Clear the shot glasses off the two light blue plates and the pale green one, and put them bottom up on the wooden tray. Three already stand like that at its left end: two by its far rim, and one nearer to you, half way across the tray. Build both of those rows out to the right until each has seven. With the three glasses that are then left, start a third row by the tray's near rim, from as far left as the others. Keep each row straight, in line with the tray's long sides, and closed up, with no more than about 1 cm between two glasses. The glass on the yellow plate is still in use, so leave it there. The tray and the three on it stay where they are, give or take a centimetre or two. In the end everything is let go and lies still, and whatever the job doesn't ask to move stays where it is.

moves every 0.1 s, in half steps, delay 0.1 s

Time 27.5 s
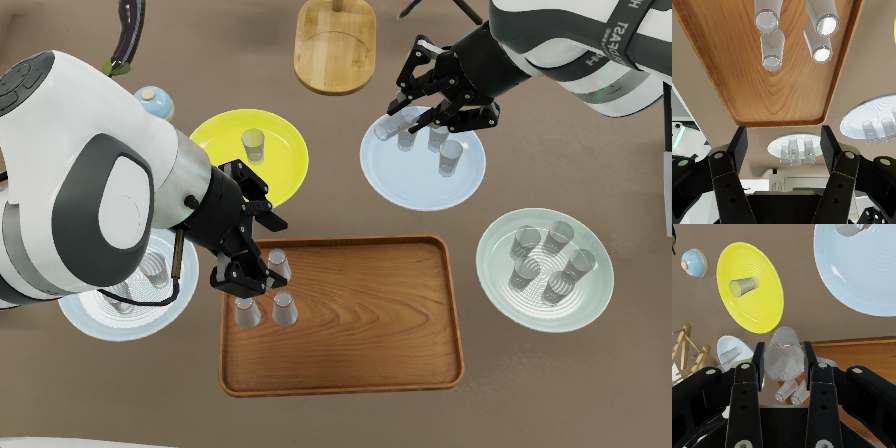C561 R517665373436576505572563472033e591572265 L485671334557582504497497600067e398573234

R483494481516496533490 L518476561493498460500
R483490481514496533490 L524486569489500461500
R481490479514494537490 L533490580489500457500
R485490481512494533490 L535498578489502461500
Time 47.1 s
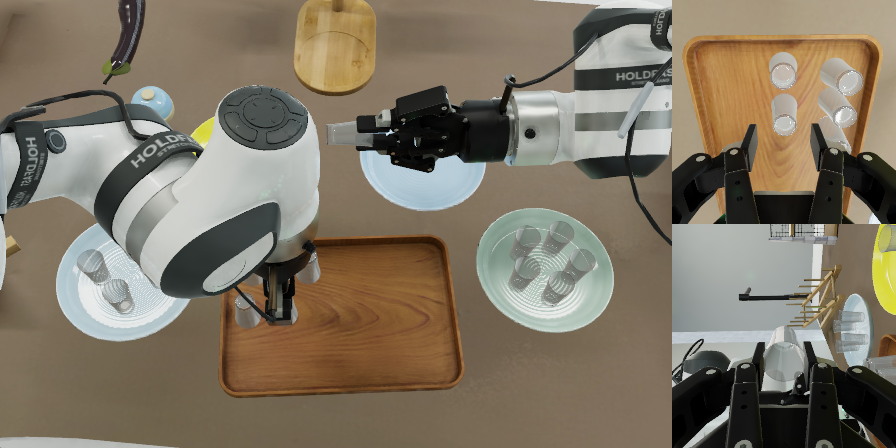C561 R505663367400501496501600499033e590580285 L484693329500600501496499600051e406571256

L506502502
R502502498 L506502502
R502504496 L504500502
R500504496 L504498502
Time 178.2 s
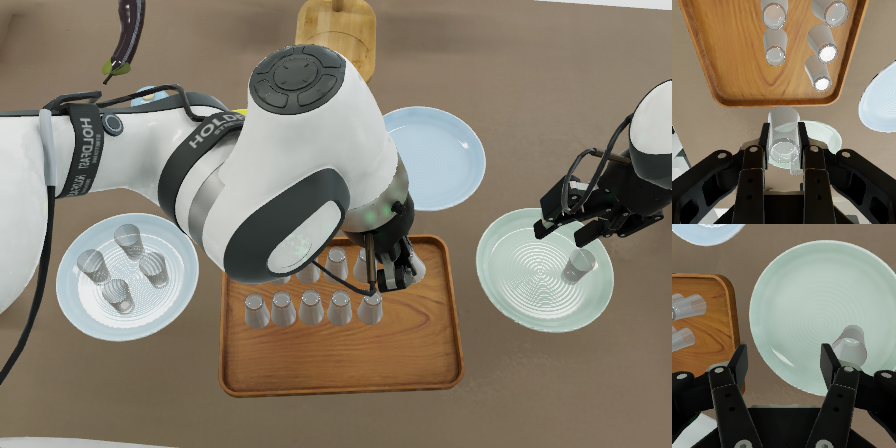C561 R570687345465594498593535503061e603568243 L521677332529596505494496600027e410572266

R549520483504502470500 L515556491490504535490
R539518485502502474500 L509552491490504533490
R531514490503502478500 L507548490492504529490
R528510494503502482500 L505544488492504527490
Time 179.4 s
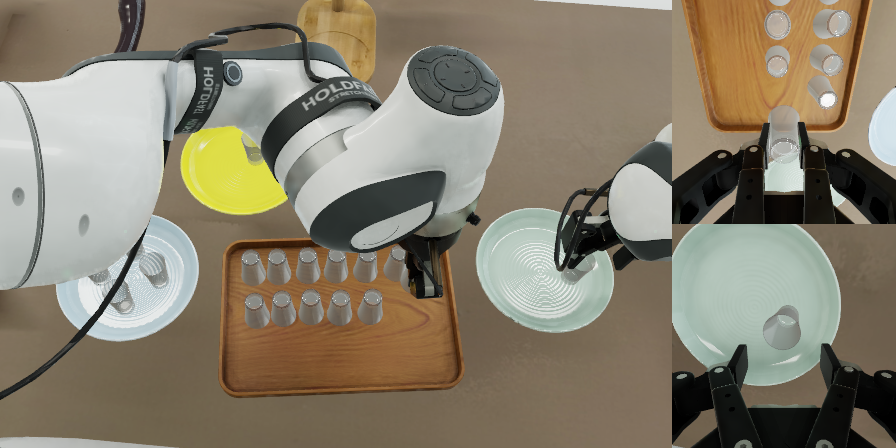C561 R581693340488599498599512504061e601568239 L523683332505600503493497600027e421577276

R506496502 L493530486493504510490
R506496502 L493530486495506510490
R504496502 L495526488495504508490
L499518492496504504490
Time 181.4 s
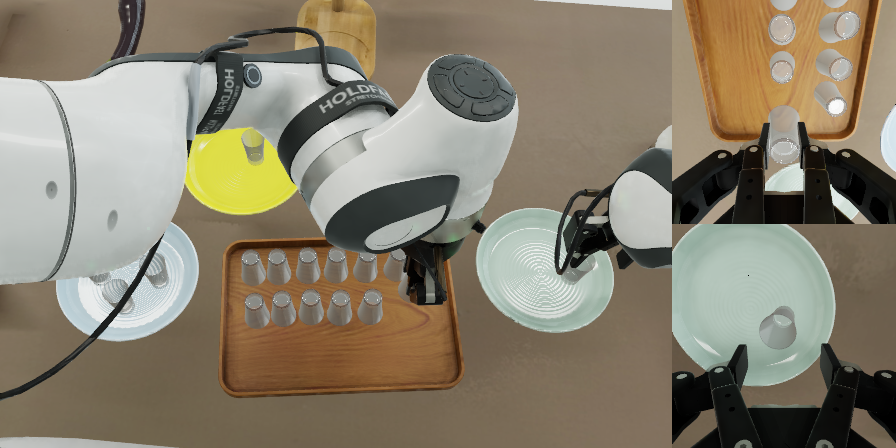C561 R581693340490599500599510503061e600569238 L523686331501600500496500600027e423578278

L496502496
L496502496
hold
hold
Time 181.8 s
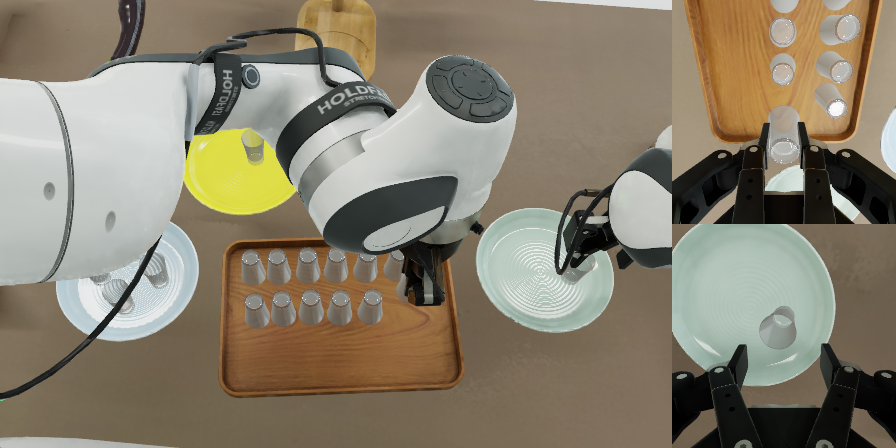C561 R581693340490599500599510503061e600569238 L522687330500600500496500600027e423578278

hold
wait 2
R497506508499500492500 L504516500
R493510514501500484500 L504534500
R489512519501500482500 L504550500
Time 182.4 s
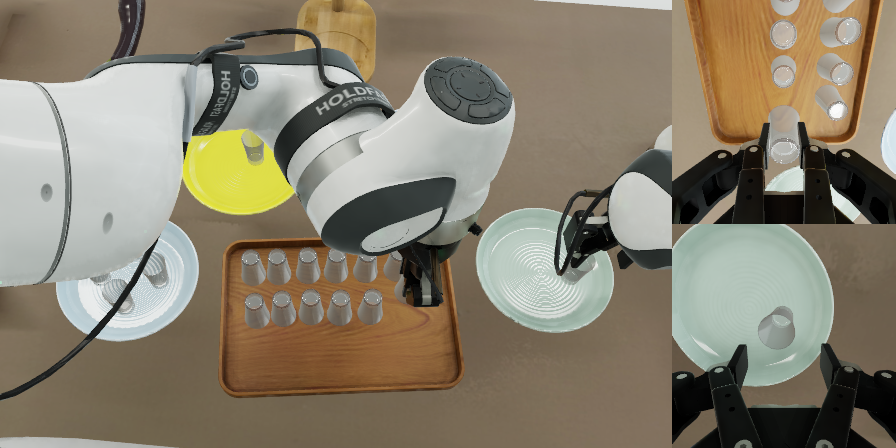C561 R582693340493600500600507503061e600568238 L522687330500600500496500600027e423578278

R485514521499500482500 L506564502
R491518519499500490500 L508568505
R497520518498502494500 L512568507
R501526516 L513560509
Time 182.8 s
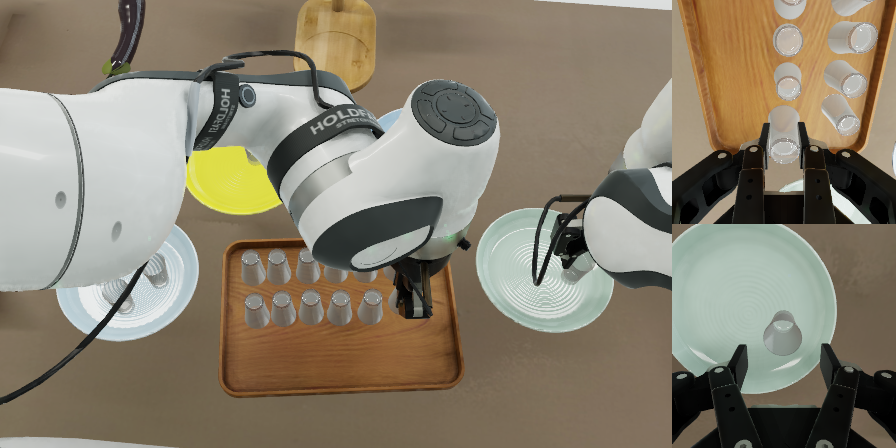C561 R580695341499600501600501503061e599568241 L520694329500600500496500600027e423579278

R503530514 L513552511
R501530514 L511540511e529516508
R499528512 L509532513e526512504
R499520510 L509524509
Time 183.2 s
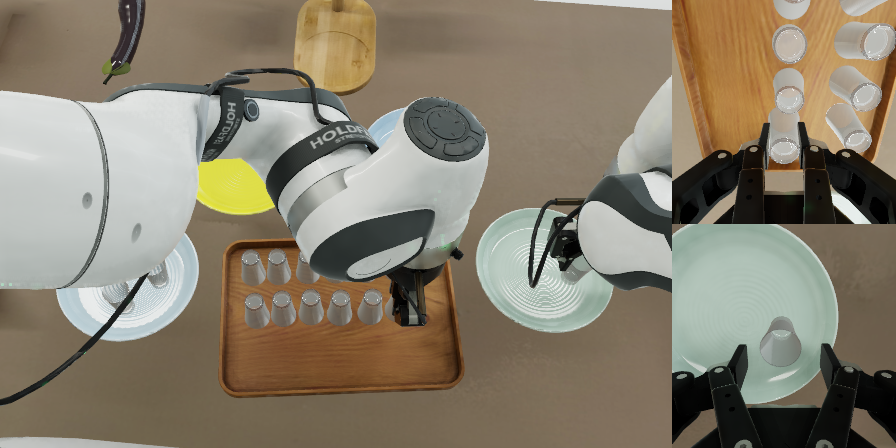C561 R580699342500600500600500503061e598568244 L519699330500600500495500600027e425580280

R499512508 L512520501
R499506508 L512516499
R499504508 L512516499
R501502508 L512514501
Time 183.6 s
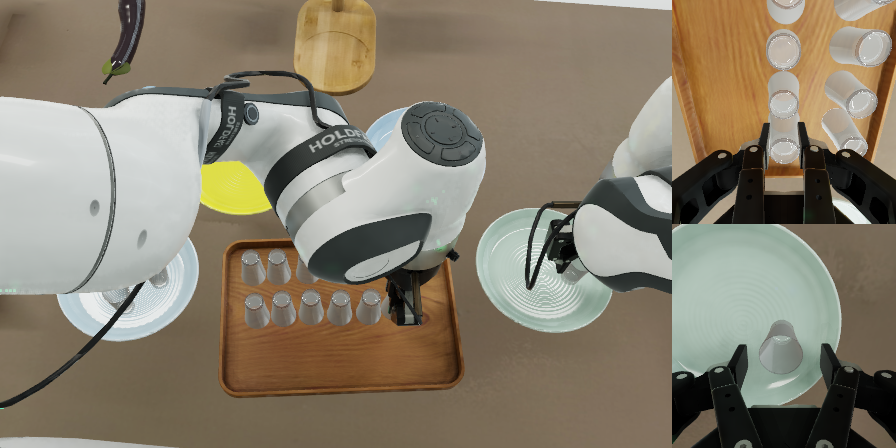C561 R580700342500600500600500503061e598568246 L519700330500600501495499600027e425580279

R500502506 L514512499
R500502506 L514512499
L516512499
R500500502500500500460 L516512499
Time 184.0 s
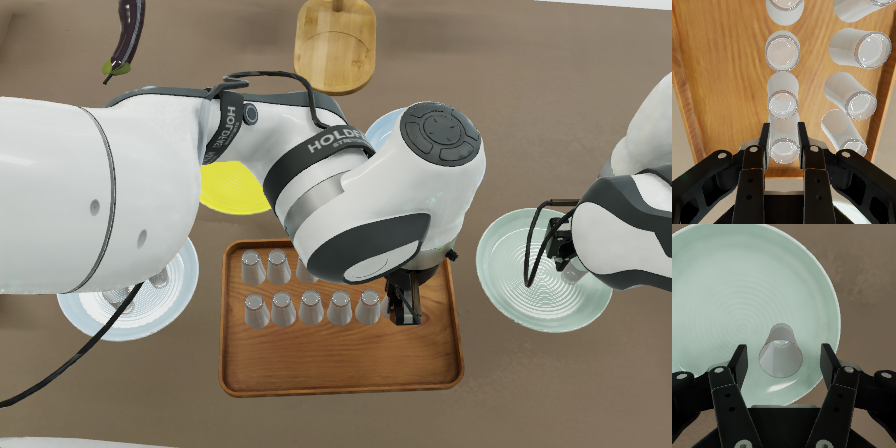C561 R580700343500600500600500502061e597568247 L519700330500600501495499600027e425580279

R500500500500500500460 L514512499
R500500498500500500460 L512512499
R500498498500500500460 L510510501
R500498498500500500467 L508506501
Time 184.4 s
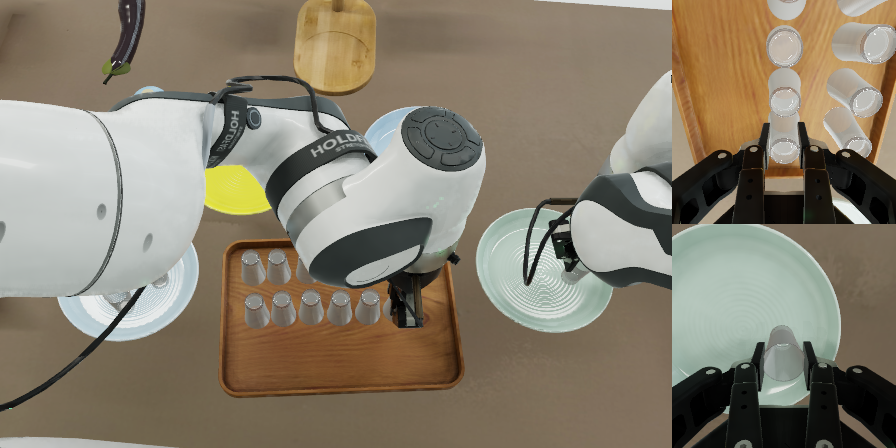C561 R580700343500600500600500502033e597568247 L520701330500600501496499600027e426580279

R500498498500500500467 L506500504
R500498498500500500467 L506496504
L504494504
L502496502
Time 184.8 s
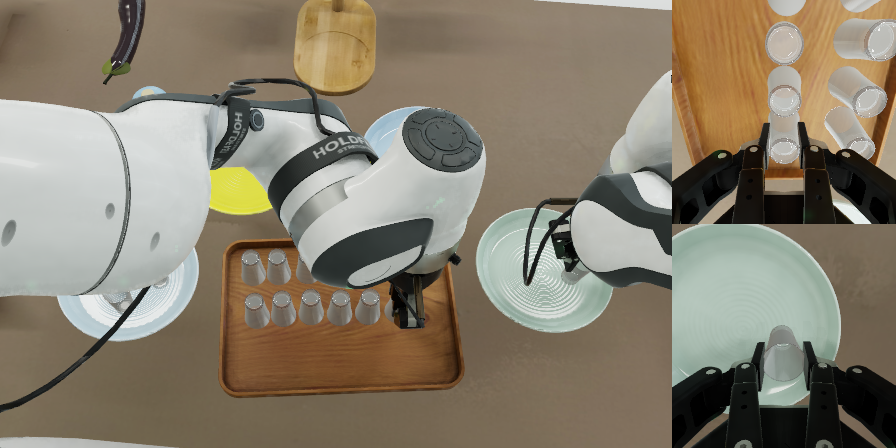C561 R580700343500600500600500502033e597568247 L521702330501600500496500600027e427581280

hold
hold
R500484498 L496500498498500502524
R500468498 L496500498500500502524
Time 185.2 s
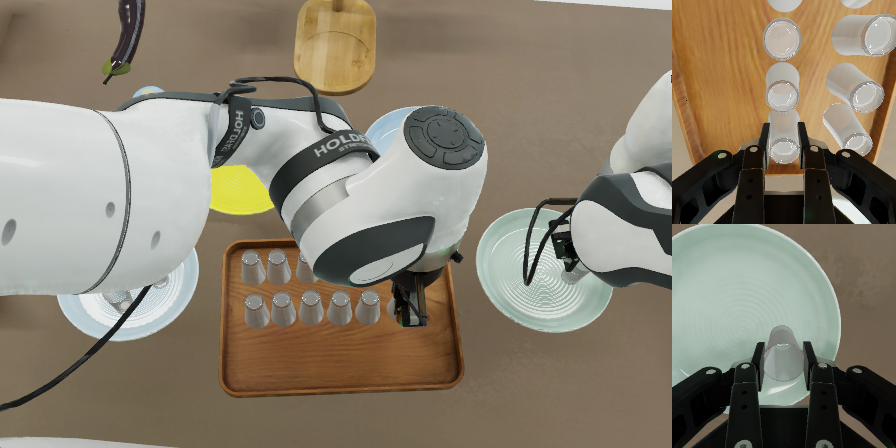C561 R580700343500600500600500502033e597568247 L521702330501600500495500600027e427581280

R500438496501500508490 L498490498500500502524
R500412494499500514490 L498480500500500502516
R499418490501500516490 L498480500
R484408493500498530490 L500462498501500492500e482484475
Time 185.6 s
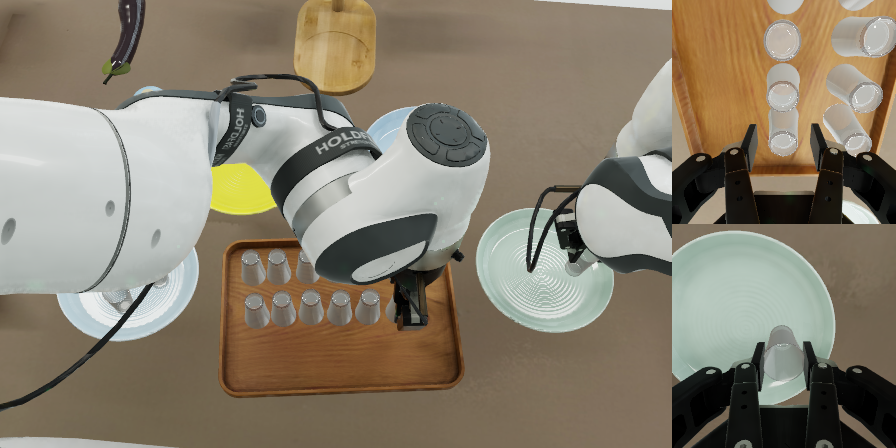C561 R581693345499600500600501501033e598568243 L521700331500600500495500600050e427580279

R468402494501496542490 L498446496501500484500e466474464
R442394504499494552490 L495430518502500468500
R423386513500494556490 L490418539505500456500
R409402516499494552490 L476424562507500455517
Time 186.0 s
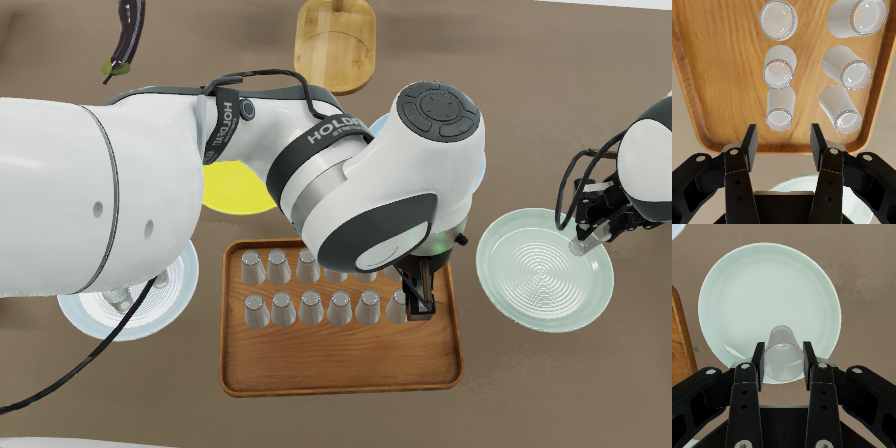C561 R576679346480598500598520500033e600569238 L526693333513599498496502600050e424579278

R405420518499494548490 L465434572507498459517
R405438520499494544490 L465444576506498466516
R425456515500494534490 L472460556506498474500
R427468519500494534490 L471462554506498476500
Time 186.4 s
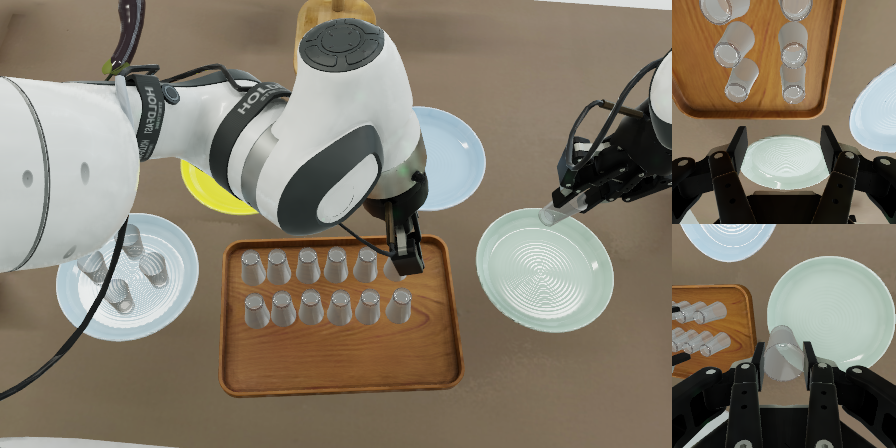C561 R565669349463593500593537500033e602569237 L523685346532595499496502600067e419577277

R423474523500494534490 L470460556504498474500
R416476527498494538490 L462454565504498470500
R430482527498494532490 L462458557504498476500
R424488531498494534490 L451454555506498474500
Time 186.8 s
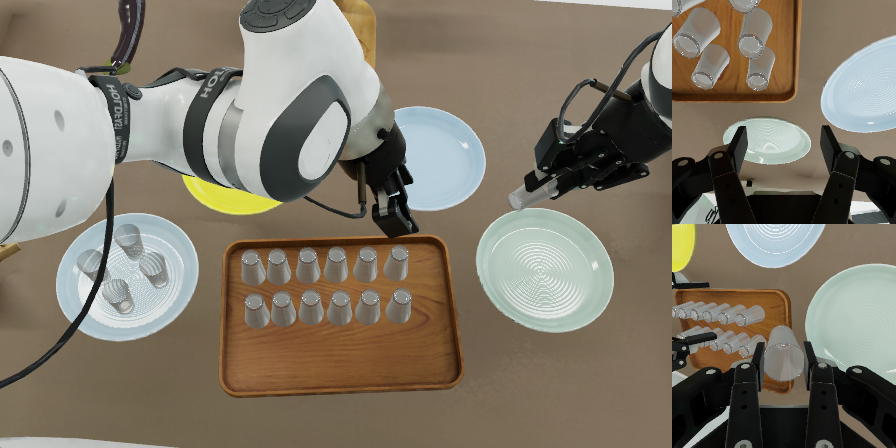C561 R555666352451587500587549500033e602569240 L521681356545589499497502600067e417576278

R416492535498494538490 L447448551506498470500
R412492538501494540490 L443444550506498468500
R406494540501494542490 L425446543506498466500
R403494544501494544490 L410450528504498466500
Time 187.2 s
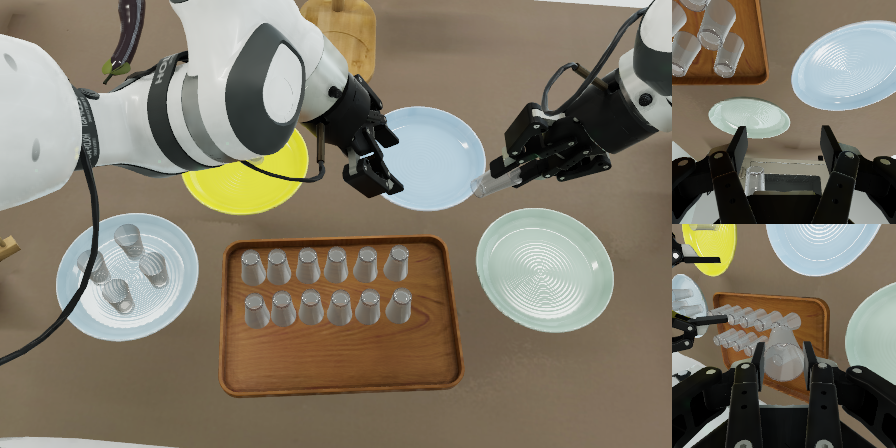C561 R544665355438578499578562500033e601569247 L517674367560580501497501600067e413575278

R410494542501496542490 L409456512504498468500
R409494544503496542490 L404460496502498468500
R407492546503496542490 L403462482502498466500
R413492544503496540490 L408468474502498470500
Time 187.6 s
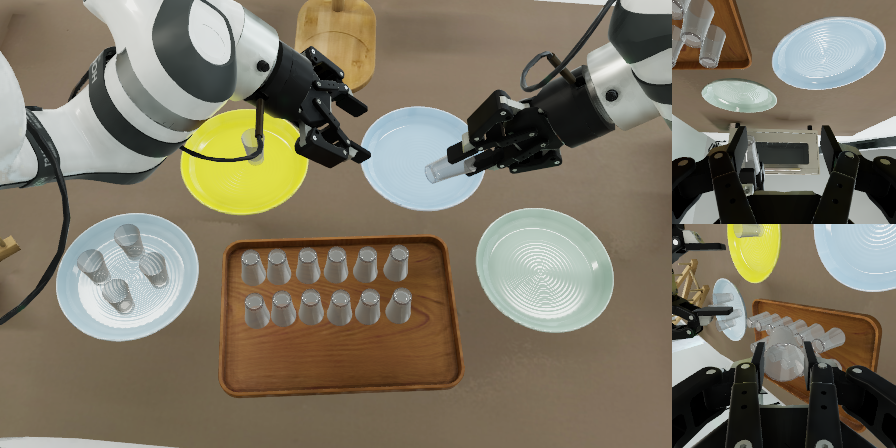C561 R531665360425566498566575500033e598569255 L506668372575566502497501600067e408574277

R408492542505498540490 L418474469502498468500
R404490542505498544490 L432476468502498466500
R414490538505498540490 L446482469502498468500
R420492533505500542490 L464490472500498466500
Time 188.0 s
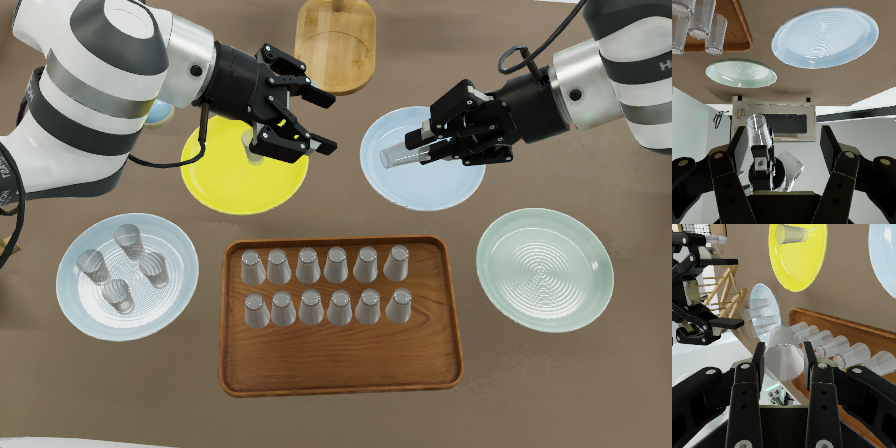C561 R518665363414551497551586499033e594571264 L498664371586551502497500600067e403572274

R426492533505500542490 L478494473500498466500
R438492528506500538490 L486498475500498470500
R447492523506502538490 L499504480500500470500
R455490521506502538490 L509508485498500470500
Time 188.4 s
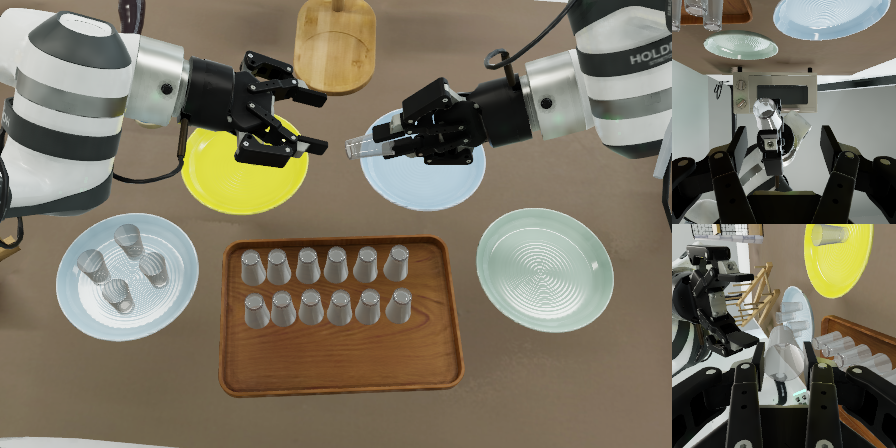C561 R510665365407536496536593498033e591574271 L498661369594533503497499600067e403573276

R463488518506502538490 L515514489498500472500
R475490520508502528490 L507520492497498482500
R487488523508504528490 L506520494497498482500
R493486522508506530490 L506514494497498478500
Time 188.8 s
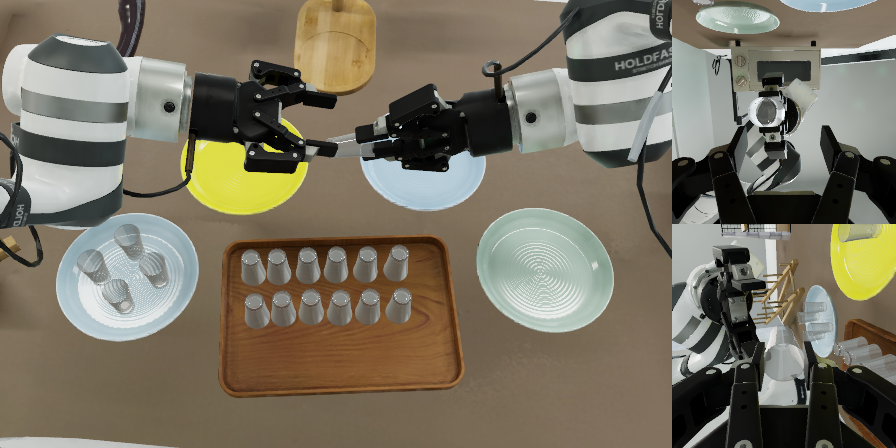C561 R505665365403523494524597497033e589576276 L501661369598520503498499600067e404574279

R497484522508506536490 L506512494498500474500
R501488522508506532490 L502516494497500478500
R501494522508506530490 L502520494497500480500
R501494522508506530490 L504518494497498480500
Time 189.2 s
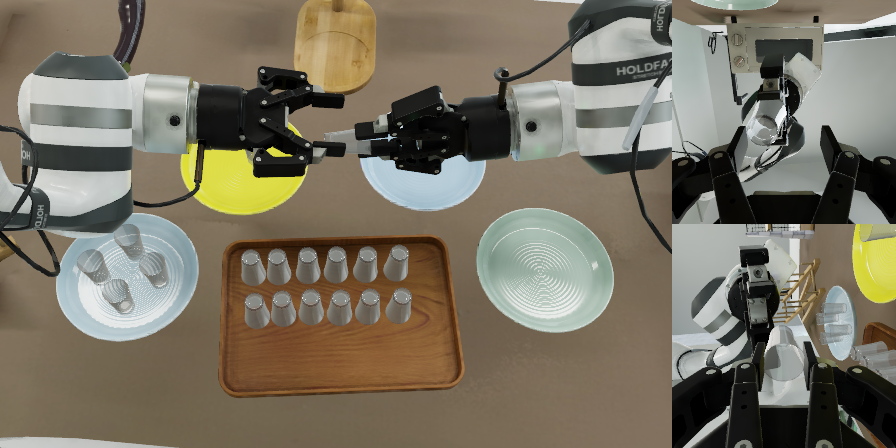C561 R505664365401511494511599497033e589578280 L503661369600506502498498600067e407576284

R499490520508508524490 L502514494497498486500
R497490522509508517490 L500514494495500492500
R497490522509508511490 L496514494
R497486520509506509490 L494510494
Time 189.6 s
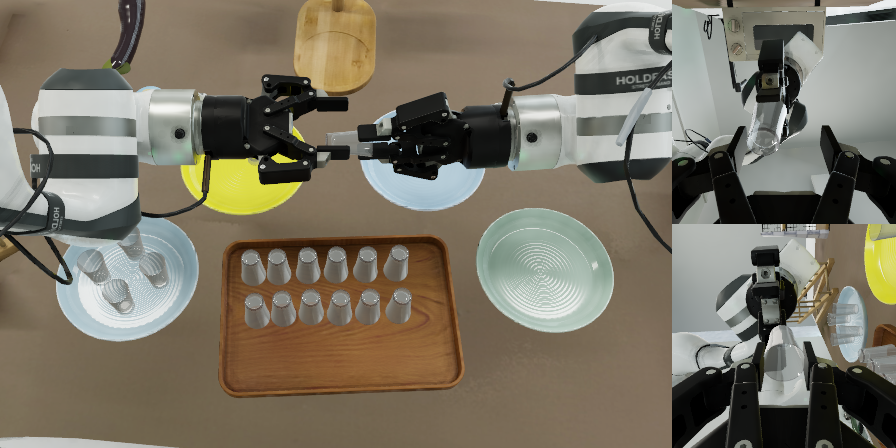C561 R505664365400504495504600496033e588580283 L504661369600499502498498600067e408577287

R497486520509506509490 L494510496
R497488520509506509490 L494510494
R499492518508506507490 L496510494
R501498512504504504490 L495510492
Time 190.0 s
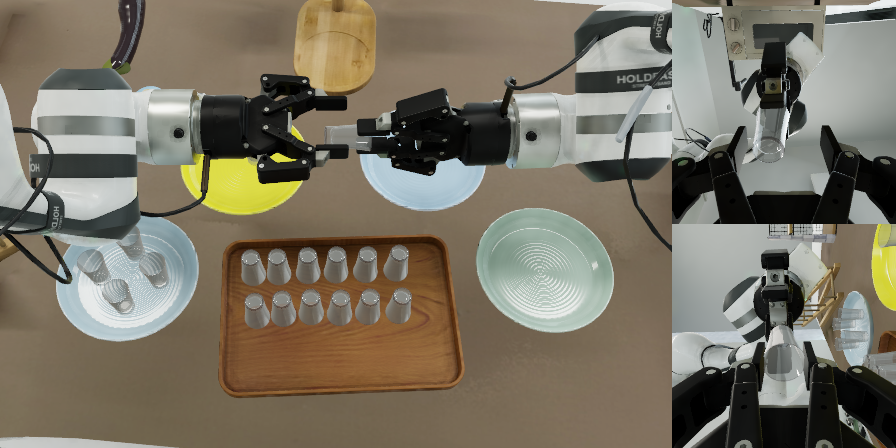C561 R505663367400501497501600499033e588580283 L504661369600499503497498600067e408578287

R500502506 L497508492
L497506492
L498502494
L498500496
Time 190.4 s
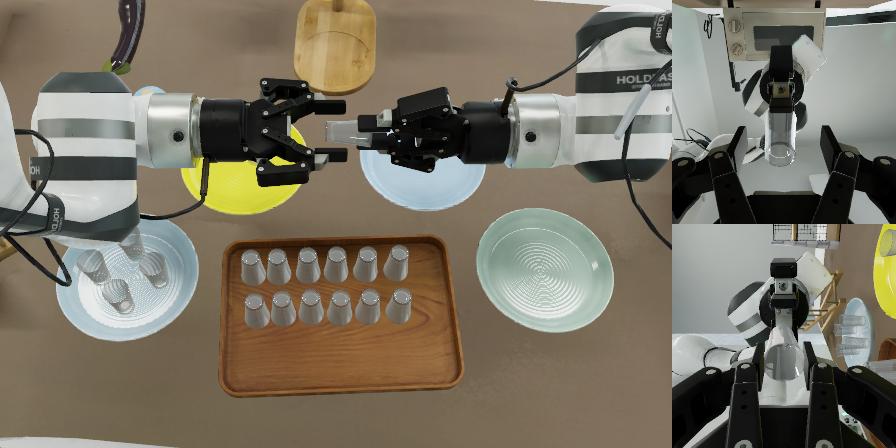C561 R505663367400500498500600500033e588580284 L504663369600499503497500600067e408578288

L500498496
L500496496
L500496496
L498498498
L498498498
L498498498
L498498498
L498498498
L498498498
L498498498
L498498498
L498498498
L498498498
L498498498500500502460
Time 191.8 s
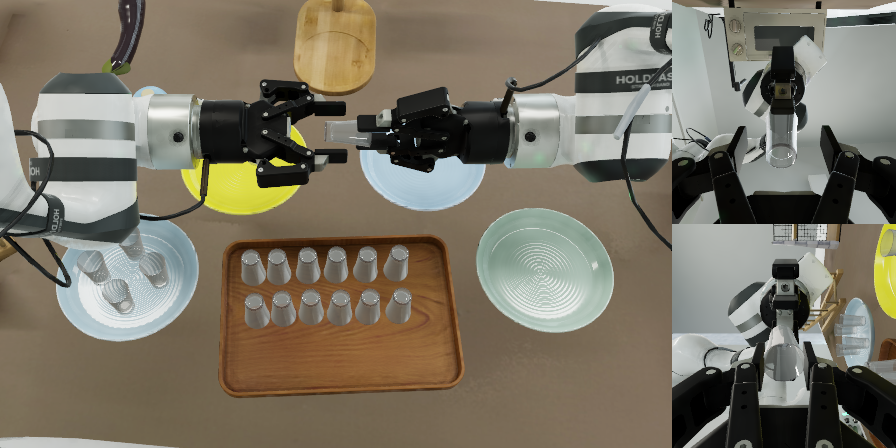C561 R505663367400500498500600500033e588580284 L504663368600499503497500600067e408578288

L500498498500500502460
L500498498500500502460
L500500498500500500460
L500502498500500500467
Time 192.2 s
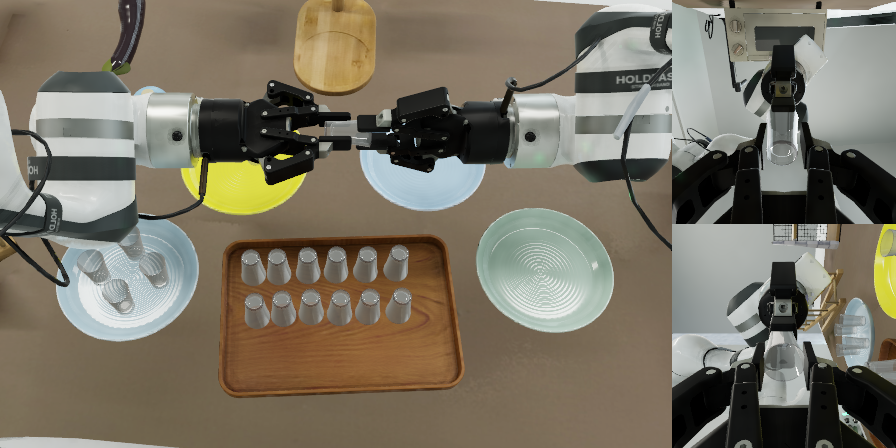C561 R505663368400500498500600500033e588580284 L503662368600500502498500600027e408577287

L500502502500498500473
L500502502500498500473
L500502502500498500473
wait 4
R502498500500500500529
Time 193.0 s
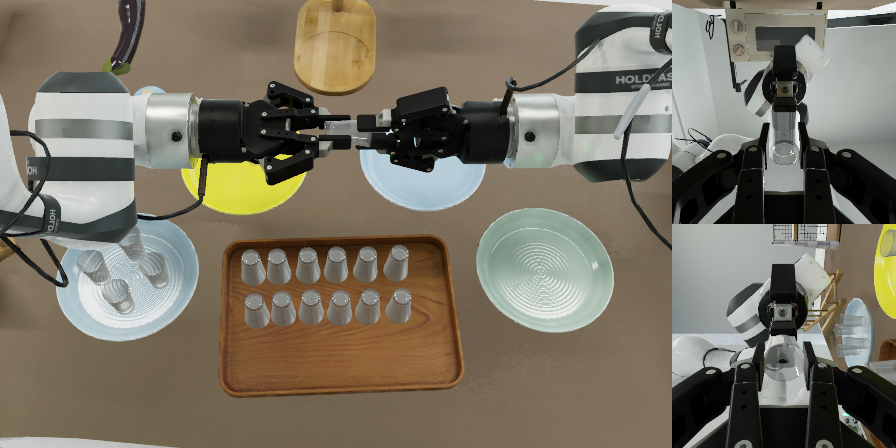C561 R505663367400500498500600500033e588580284 L503662368600500502498500600027e408577287

R504498500500500500529
R510500499496502496529 L492502501501498508490
R516500501490504493521 L482500501499500516490
R528500502481508485509 L474494494500500528490
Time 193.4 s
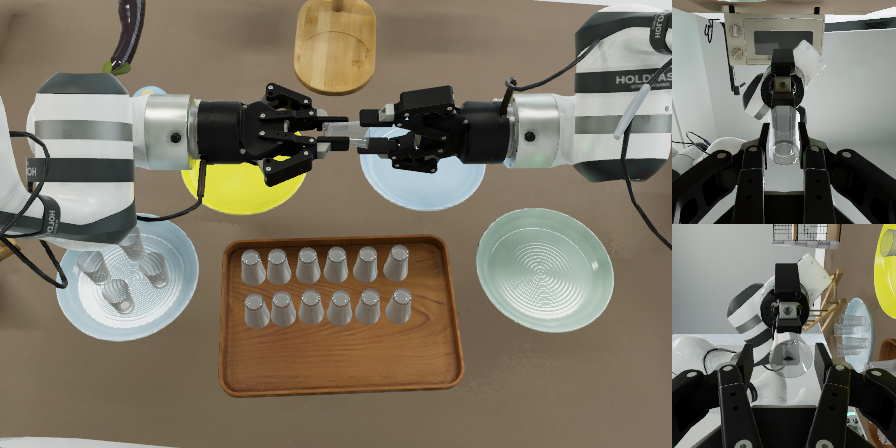C561 R505663368400501498501600498062e589580283 L502664369600504504496500600027e407576285

R538498502473512478500 L469490484499504540490
R552494497468514474500 L482488471499504548490
R562490494468514472500 L496486464499504550490
R572488493466512472500 L525492454499504552490
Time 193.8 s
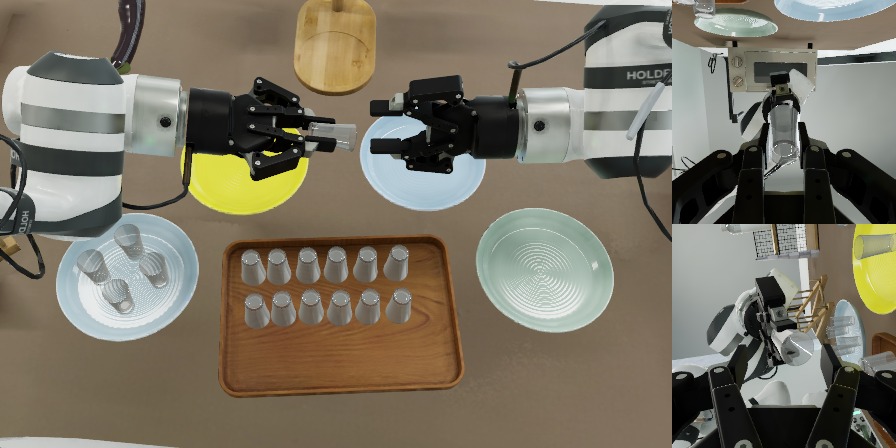C561 R510664370401511504510598483062e590577279 L498665368596527505495500600027e404574278

R578488495466512472500 L547502447497504552490
R582486497466514472500 L563512446497504552490
R582486499466514472500 L569520450497504552490
R582486499466514472500 L569524457499506552490
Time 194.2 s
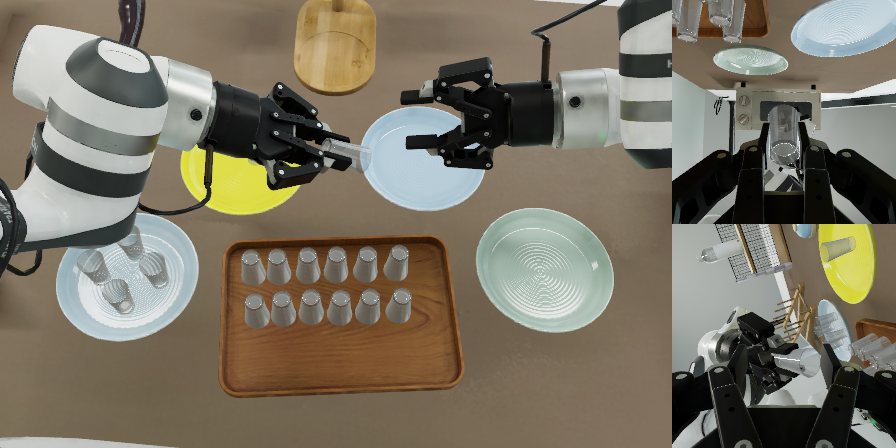C561 R521662372404525508521591464062e594574272 L505667360585553504494501600027e403571269

R580486499466514472500 L572524465499504552490
R580486499466514472500 L574528469499504550490
R578486501466514472500 L578536471497504550490
R578484503466514472500 L580546473495504552490
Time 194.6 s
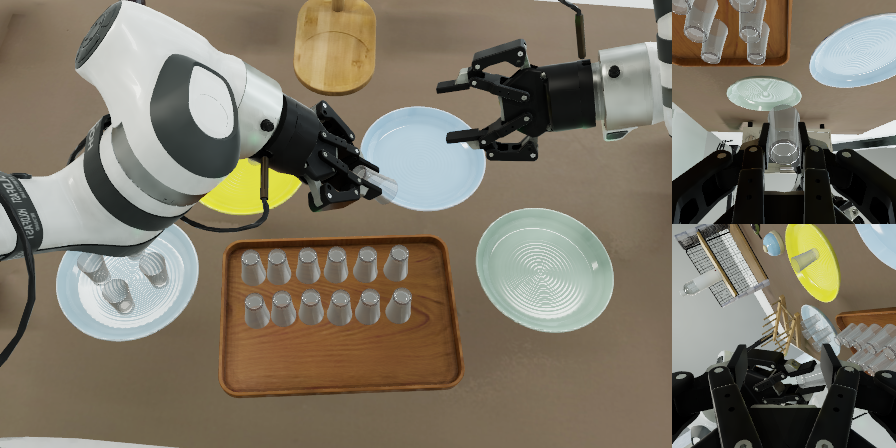C561 R532660373409540509529579447062e597572266 L513669352567574504495499600027e405571267

R579484509466514472500 L583556477495502552490
R579482513466512472500 L585562485495502552490
R577484515468512472500 L585564489495502552490
R555488513477508479500 L564556498492502539490
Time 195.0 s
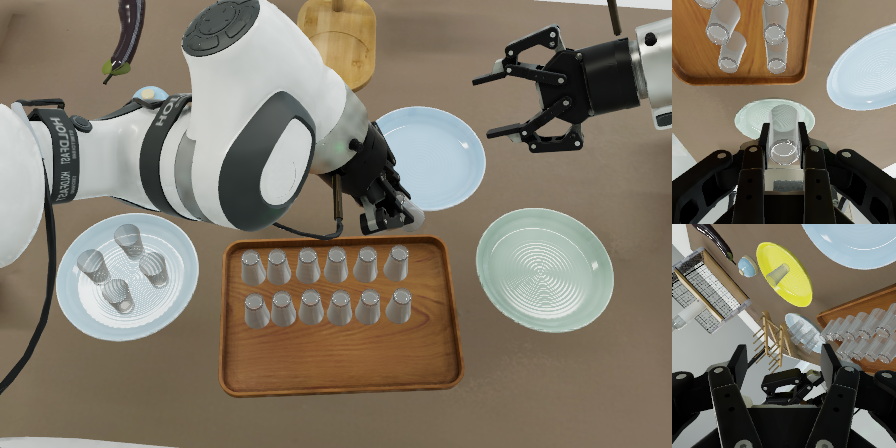C561 R543658374416553507534564431062e599571262 L522674346545589504495498600027e411573270

R551488509479508481500 L553552507492502539490
R548490503479506483500 L539552512494502538490
R550490503477506483500 L533548512495502540490
R538490502483502487500 L527538514496502530490
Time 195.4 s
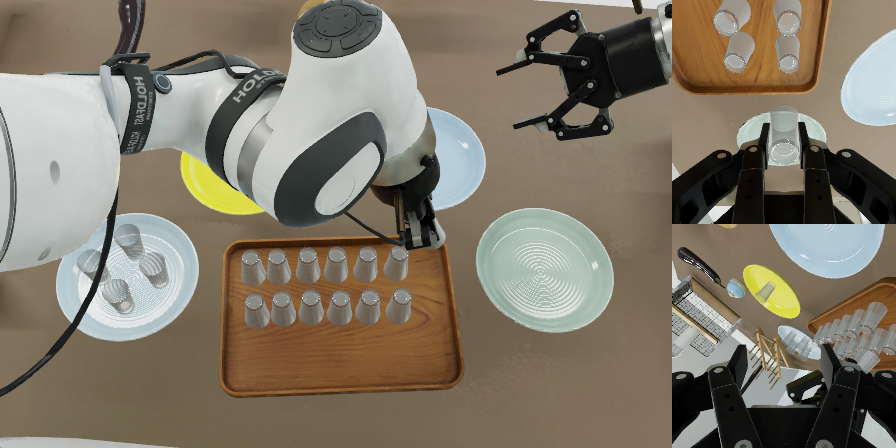C561 R549657376421561506535554423062e600571262 L529678344530595503495499600027e418576276

R534490502483502487500 L521540519496500530490
R532492500483502487500 L513542521496500532490
R530494500483504487500 L509542521496500534490
R530494502483504487500 L511542521498500532490
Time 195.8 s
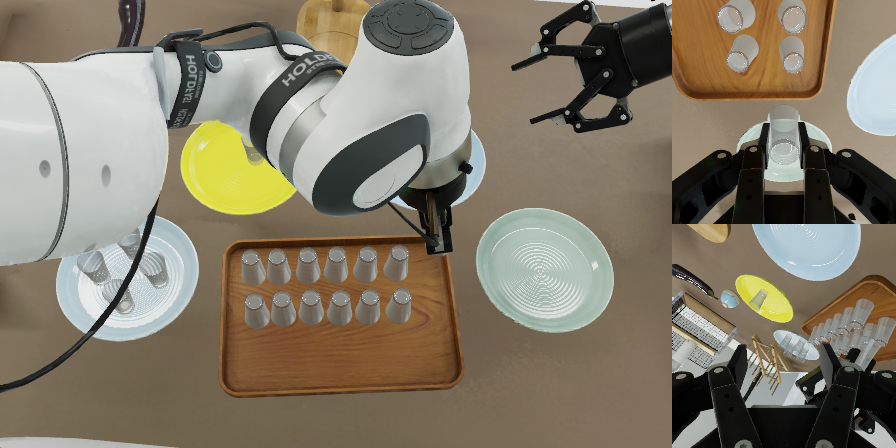C561 R553655376424565503535546419062e600571262 L531681343519598501495500600027e424579279

R526496502485502489500 L510538523500500528490
R526498502485500489500 L506540524500500528490
R528498502485500487500 L501540522498500528490
R528500504485500487500 L497536522498500528490
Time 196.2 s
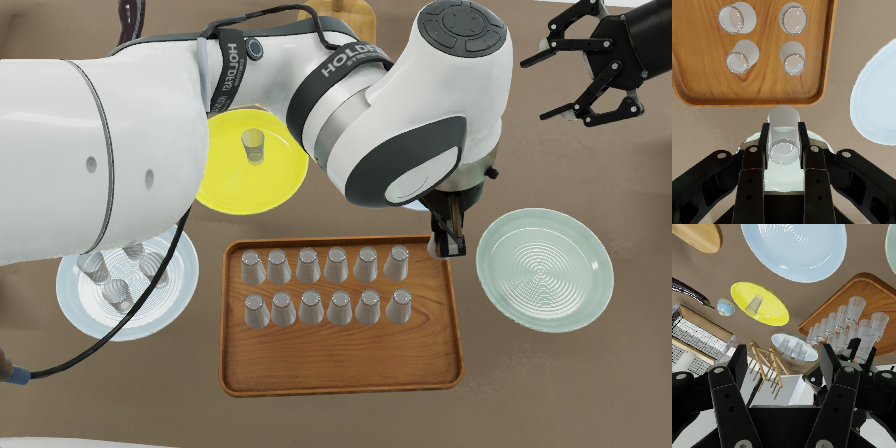C561 R555654376427568501535540415062e600571262 L532683343510600500495500600027e428582281

R522502505489500491500 L500532524499500522490
R518506505492498493500 L500528524501500518490
R514510505494498494500 L495526522501500514490
R514510505496498494500 L493524520501500514490
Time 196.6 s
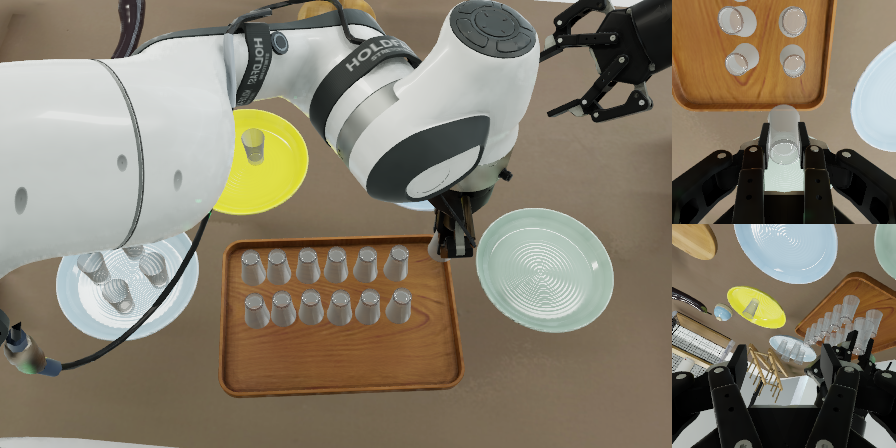C561 R557653376428569500535536414062e600571262 L533684343506600500496500600027e431584283

R514510505496498494500 L491524521501500512490
R514510505496496494500 L497520518501500510490
R510508505496496496500 L503514514
R506506506 L505506508
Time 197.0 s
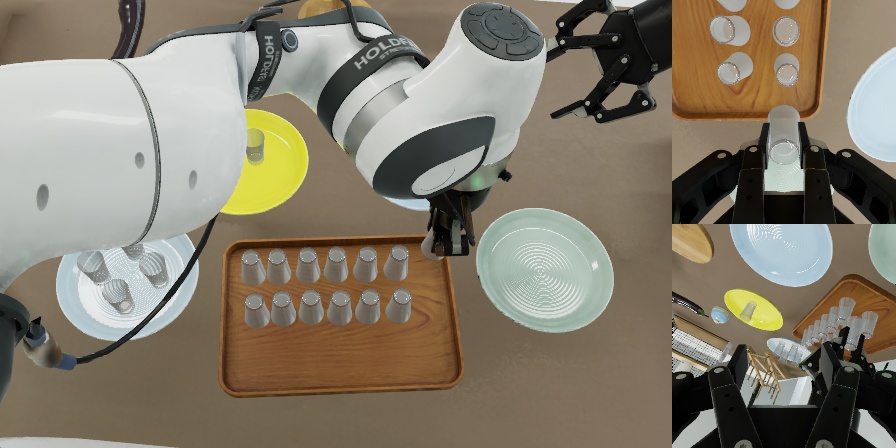C561 R558653376429571499536535413062e600571263 L531687346500600500496500600027e433586284

R502504506 L504498502
L500494500
L496492498
R498498496 L494494498
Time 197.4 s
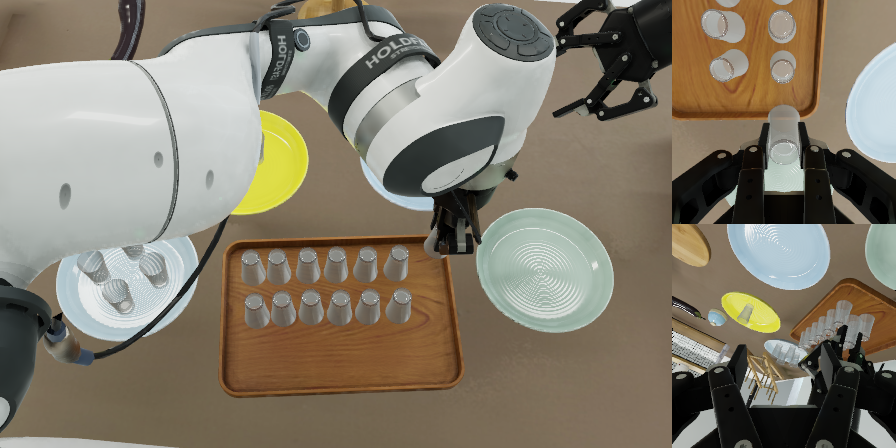C561 R558654377430571497537534413062e600571265 L533688346500600500496500600027e435587285

R498498496 L494496496
R498498496 L494498496
R498498496 L494496496
R498498496 L494498496
R498498496 L494498496
R498498496 L494498496
R498498496 L494498496
R498498496 L494498496
R498498496 L494498496
R500498496 L496500496
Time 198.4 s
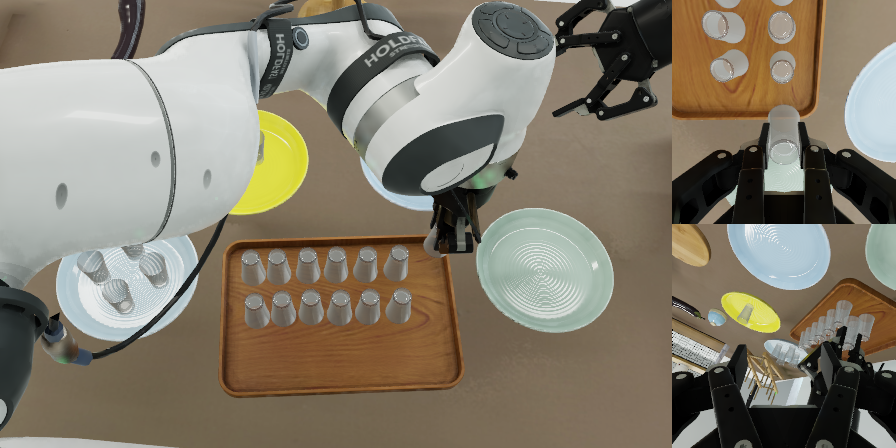C561 R558654377430571497537534413062e600571265 L532687346500600500496500600027e434587285

R500498496
R500498496
R500498496
L504500502
